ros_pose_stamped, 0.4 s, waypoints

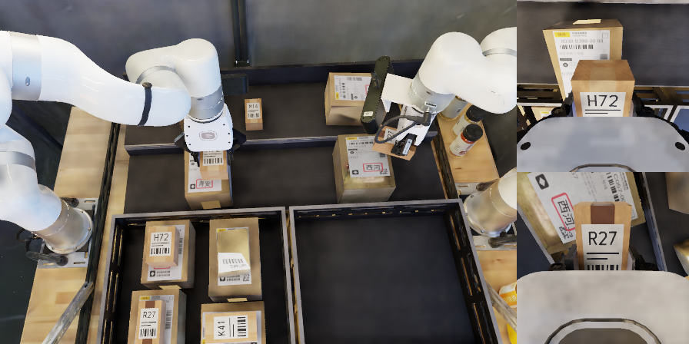R 117 -279 207, -1 0 -100, 93 -36 0, 48. L 98 149 191, -18 1 -98, 2 -100 -1, 60. Camera -321 50 988, 43 0 -90, -4 -100 -2
right_pose: {position: {x: 0.1167, y: -0.2790, z: 0.2074}, orientation: {x: 0.824, y: 0.566, z: -0.004, w: 0.000}}
right_gripper: {position: 0.0479}
left_pose: {position: {x: 0.0979, y: 0.1492, z: 0.1910}, orientation: {x: -0.996, y: -0.011, z: 0.088, w: 0.005}}
left_gripper: {position: 0.0599}

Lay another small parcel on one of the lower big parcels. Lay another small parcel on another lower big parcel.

right_pose: {position: {x: 0.1067, y: -0.2247, z: 0.1737}, orientation: {x: 0.717, y: 0.697, z: -0.001, w: -0.002}}
right_gripper: {position: 0.0423}
left_pose: {position: {x: 0.1014, y: 0.1742, z: 0.1646}, orientation: {x: -0.996, y: -0.026, z: 0.088, w: 0.000}}
left_gripper: {position: 0.0538}
